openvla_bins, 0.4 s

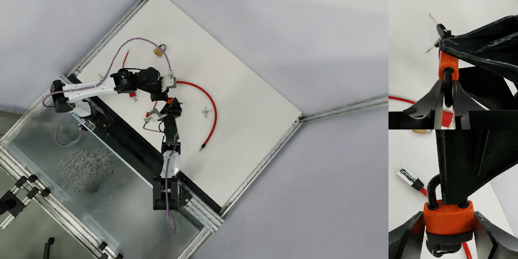R -115 -136 1116, -22 -95 20, 70 -30 -65, 46. L -131 -153 1087, 71 19 67, 10 93 -37, 7. Camera 1277, 0 -8 -100

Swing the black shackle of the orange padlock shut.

129 129 128 128 129 129 3 128 128 128 128 128 128 0
